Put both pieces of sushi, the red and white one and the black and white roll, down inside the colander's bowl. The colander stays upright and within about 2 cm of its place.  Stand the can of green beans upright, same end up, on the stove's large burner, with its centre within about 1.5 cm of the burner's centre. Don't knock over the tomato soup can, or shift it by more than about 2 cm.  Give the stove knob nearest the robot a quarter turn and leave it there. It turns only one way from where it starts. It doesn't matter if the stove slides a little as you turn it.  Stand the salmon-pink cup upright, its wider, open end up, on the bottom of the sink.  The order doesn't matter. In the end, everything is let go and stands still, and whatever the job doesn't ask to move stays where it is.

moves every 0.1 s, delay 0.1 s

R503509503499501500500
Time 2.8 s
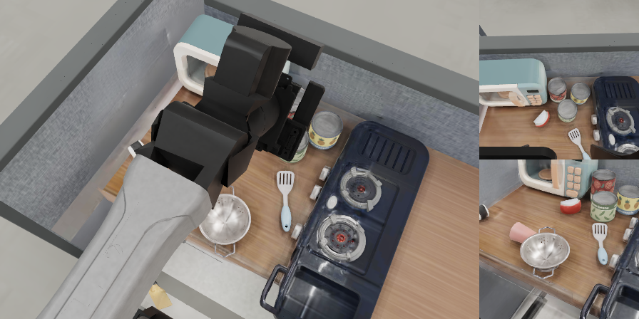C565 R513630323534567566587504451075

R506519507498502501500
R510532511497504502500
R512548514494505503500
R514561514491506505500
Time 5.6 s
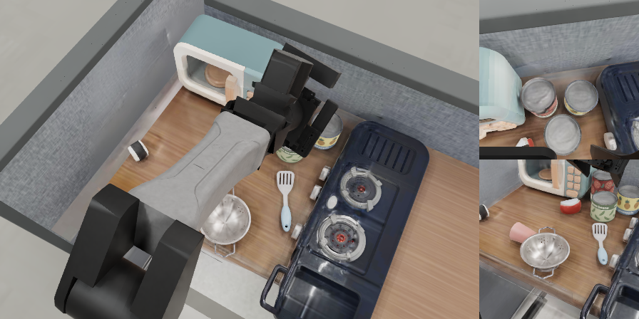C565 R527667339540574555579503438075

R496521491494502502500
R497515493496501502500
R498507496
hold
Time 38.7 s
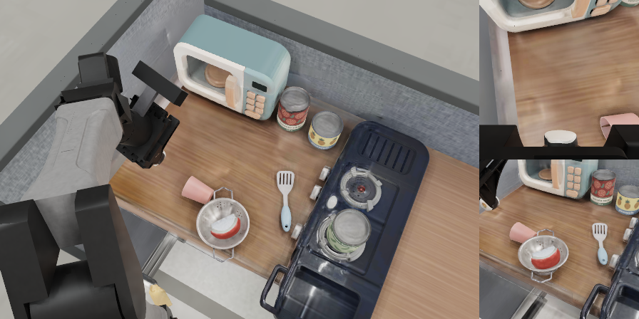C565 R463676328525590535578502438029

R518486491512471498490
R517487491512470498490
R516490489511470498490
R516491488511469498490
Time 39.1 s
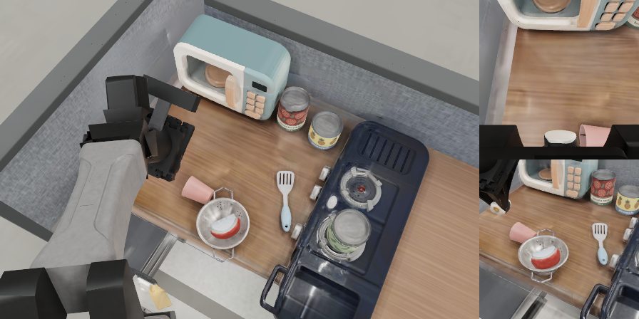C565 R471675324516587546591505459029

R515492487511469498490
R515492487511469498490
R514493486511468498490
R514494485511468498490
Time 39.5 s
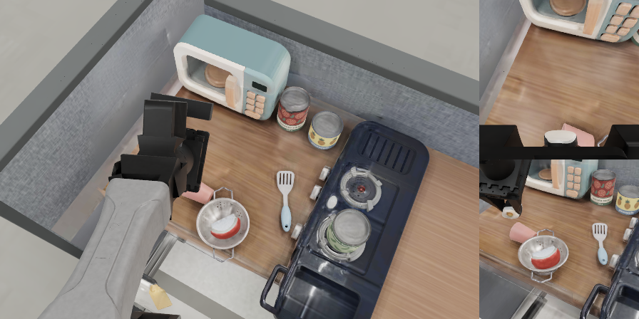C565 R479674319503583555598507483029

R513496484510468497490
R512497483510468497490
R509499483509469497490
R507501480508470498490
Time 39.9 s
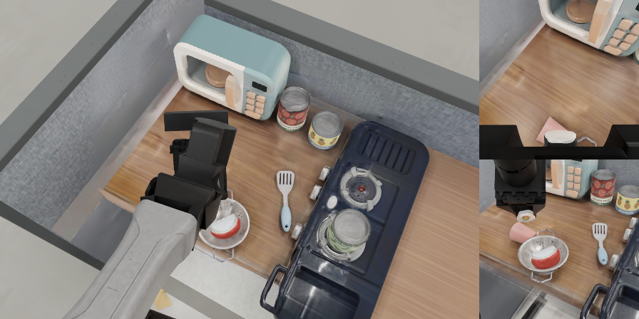C565 R487673316490578562599506508029

R505508476506472499490
R504514474504474500490
R496515478501480501490
R490520483499485502490
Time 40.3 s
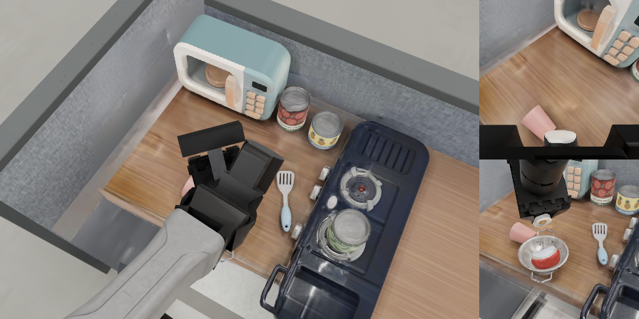C565 R494673312479573565596501529029

R487521486499489502490
R489523487499492502490
R493517490499496502490
R496513494
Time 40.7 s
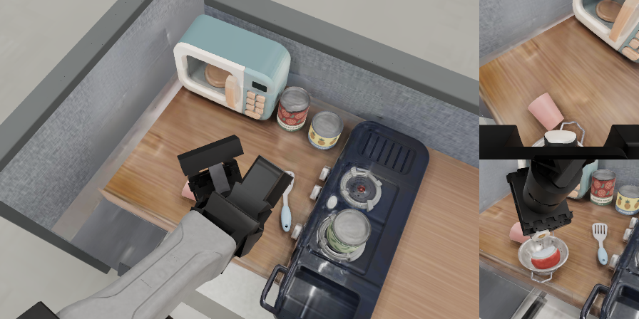C565 R492679309471574561592504539029

R498510497
R499511496
R499511496
R499508497
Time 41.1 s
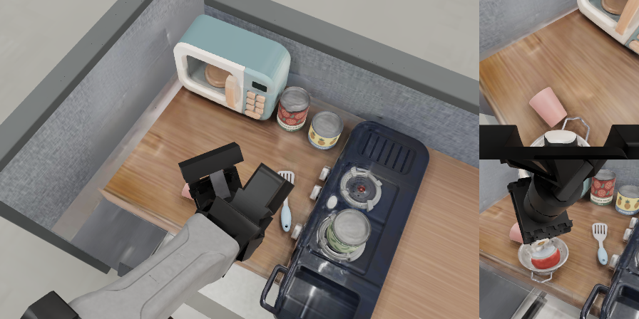C565 R492682308470573561592505540029

R499509496
R499511493
R499511492
R498511492
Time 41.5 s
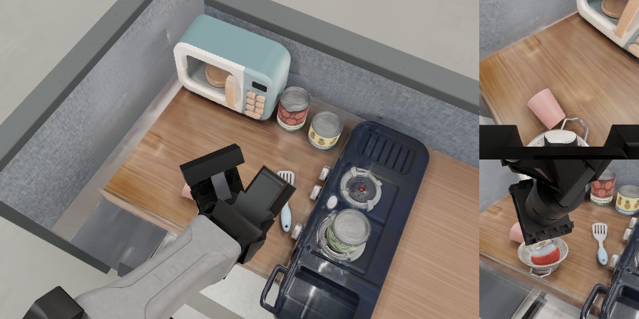C565 R493682309469572563591503541029

R497509492
R497509492497500499490
R497508492
R498506493
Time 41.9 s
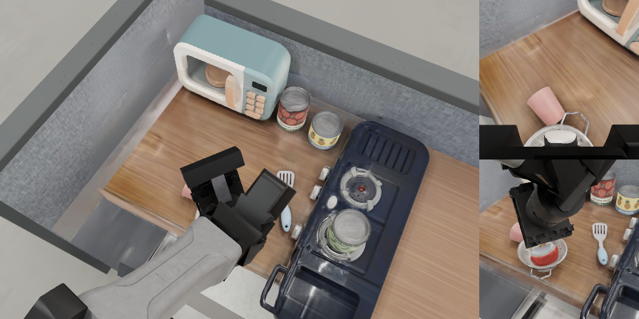C565 R492684308469572563591504541029

R499504495
R501502497
hold
hold
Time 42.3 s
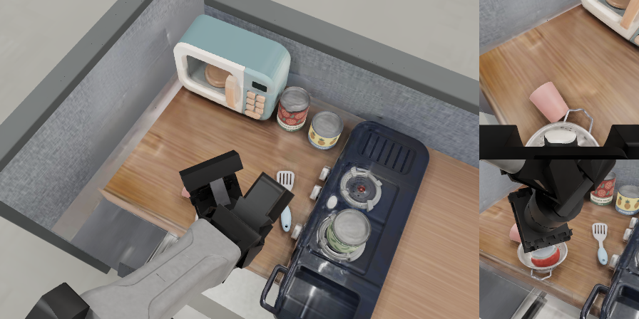C565 R492685307469573561591505541029

hold
hold
hold
hold
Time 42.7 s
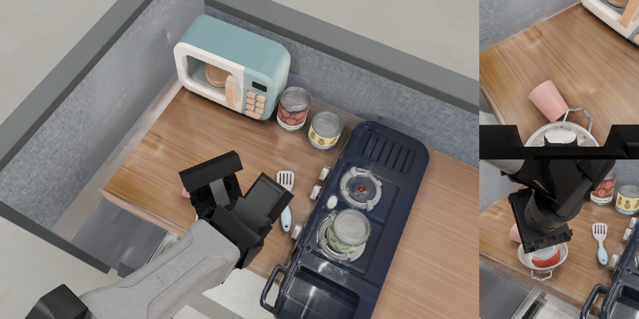C565 R492685306470573561591504540029

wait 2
R499499501500500500518
R499499501500500500518
R500499500500500501518
hold
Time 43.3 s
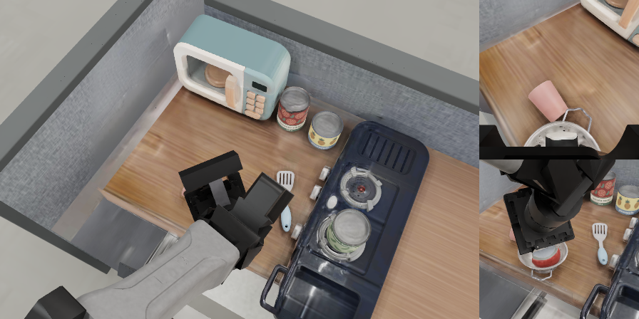C565 R493685306471573561591503540047

hold
hold
R499491500
R499482499
R498468501497498498500
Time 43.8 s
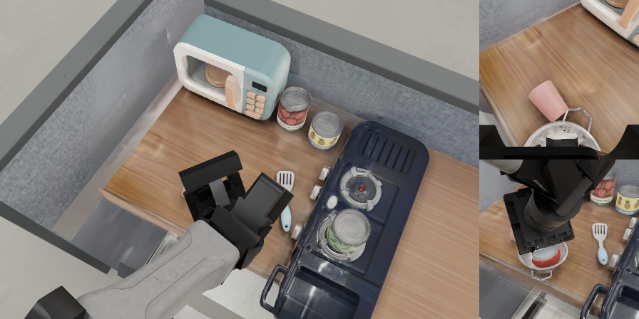C565 R492685306470574561591504540047

R498456505495496494500
R495463507490493490500
R491479503484491488500
R489496497479492487500
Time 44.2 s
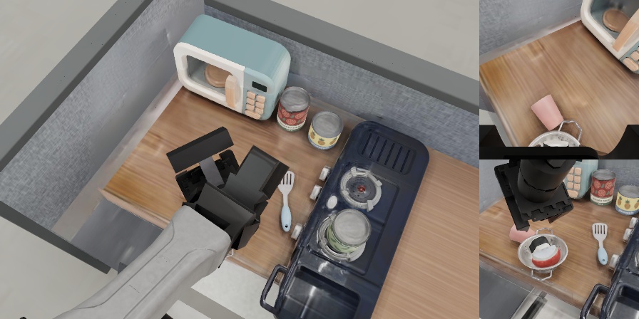C565 R492673311472576558588496547047

R492504495476493485500
R496505496476494484500
R500503498477495482500
R501502499479495482500
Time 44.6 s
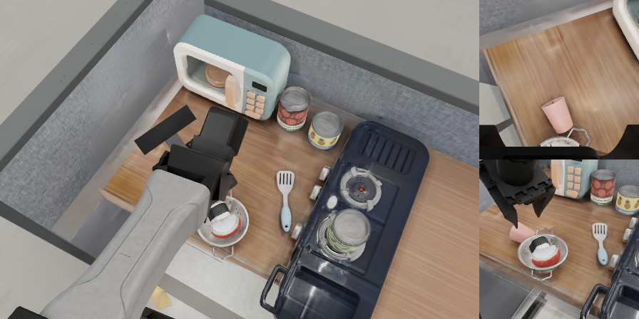C565 R487673312478589539579493561047

R501502499479495481500
R501502499479494481500
R501501499480494481500
R501500500480494481500
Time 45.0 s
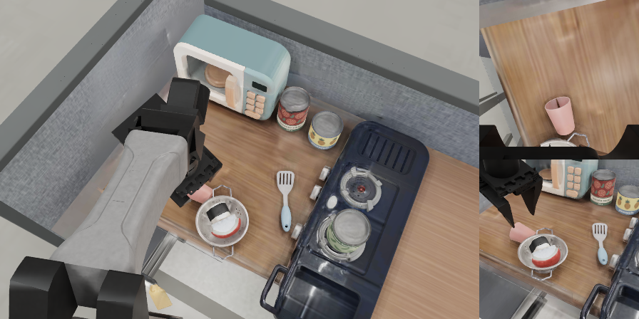C565 R485674314489597522571492570047

R500499500480493480500
R499498502480493480500
R499497502481493480500
R502496499486496485500
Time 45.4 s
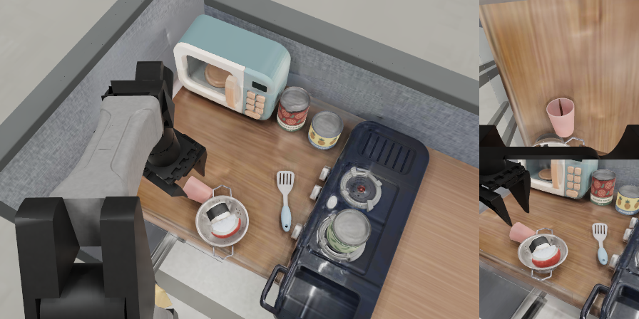C565 R482675316506600504560493579047

R503495498487497487520
R503494498488497488520
R501495501488497488509
R497497502488496488500
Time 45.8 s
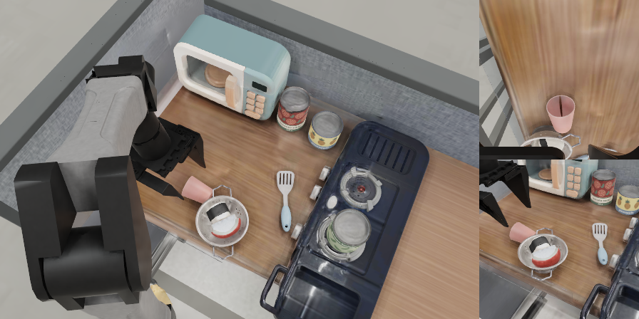C565 R482674317519598493554496584069

R497496502488496488500
R500496501491498490500
R501495500493499492500
R502495499494499493500
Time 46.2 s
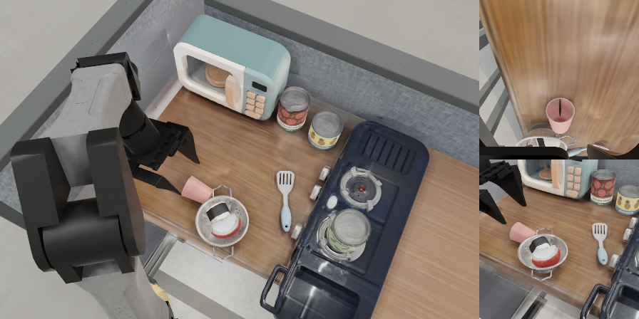C565 R480674319530594485547499588067

R501496500495500494500
R500498500496500496500
R500498499497501497500
R500498500498501497500
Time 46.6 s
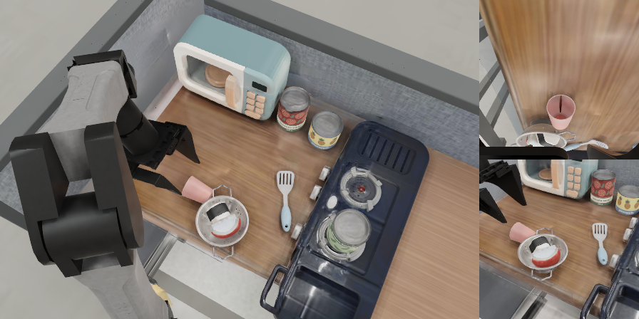C565 R480674319533593483545500589067

R500498500499501497500
hold
hold
hold
